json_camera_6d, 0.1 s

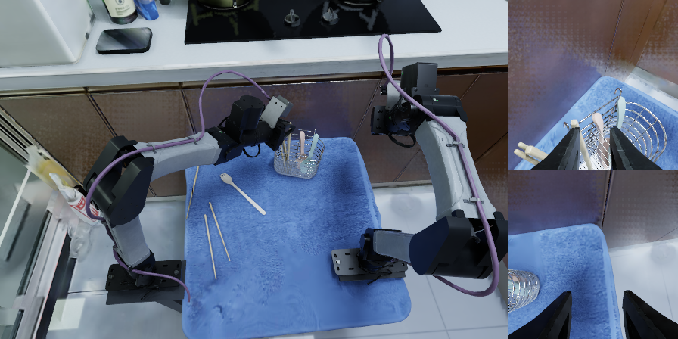R 337 -121 760, 6 -6 100, 100 6 -5, 35. L 97 -123 814, 76 -24 60, 60 59 -54, 20. Camera 840, -1 -53 -85
{"right": {"position": [0.337, -0.121, 0.760], "rotation": [0.053, -0.996, -0.067, 0.997, 0.056, -0.052], "gripper": 0.035}, "left": {"position": [0.097, -0.123, 0.814], "rotation": [0.225, -0.774, -0.592, 0.604, 0.588, -0.538], "gripper": 0.020}}

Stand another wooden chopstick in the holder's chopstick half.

{"right": {"position": [0.337, -0.121, 0.760], "rotation": [0.053, -0.996, -0.067, 0.997, 0.056, -0.052], "gripper": 0.035}, "left": {"position": [0.098, -0.122, 0.818], "rotation": [0.221, -0.772, -0.596, 0.611, 0.586, -0.532], "gripper": 0.021}}
